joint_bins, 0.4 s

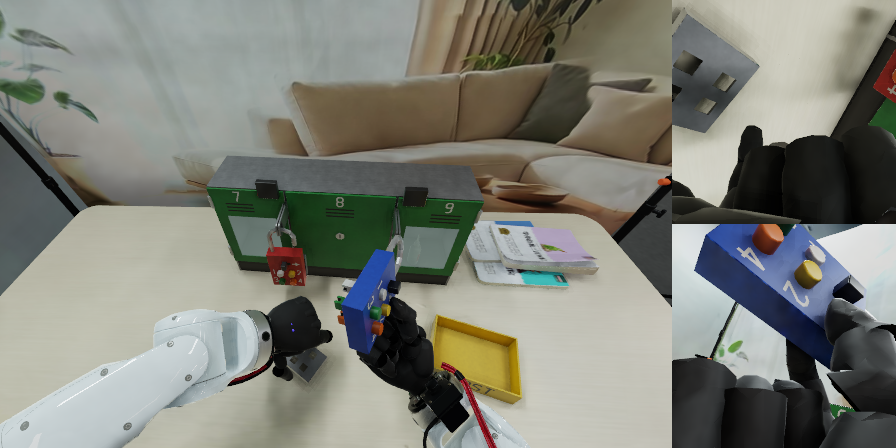R joints -92 -52 46 -98 101 -12 36, 366 -67 276, 41 3 91, -41 -89 21, 21, tips -3 -137 189, -3 -166 188, -20 -127 109, -5 -129 101, 11 -124 92. L joints 69 -50 -37 -105 83 -21 -22, 400 69 59, 0 1 -100, 81 -59 0, 74, tips -50 88 192, -44 174 193, -34 122 110, -15 126 105, -3 128 97. Camera 161 -12 613, 71 1 -70, 0 -100 -1

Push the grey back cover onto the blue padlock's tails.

128 128 128 128 128 128 128 0 128 128 128 128 128 128 128 128 128 128 128 128 128 128 128 129 125 132 139 135 131 138 205 128 128 128 128 128 128 128 128 128 128 128 128 128 128 128
